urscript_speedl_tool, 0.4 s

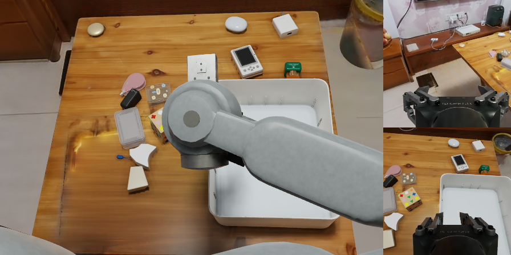R 5 682 405, 10 86 50, 100 -9 -4, 34. L -655 618 343, 35 56 75, 90 1 -43, 102. Camera 863, -6 86 50, 100 7 0

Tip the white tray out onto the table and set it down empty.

halt
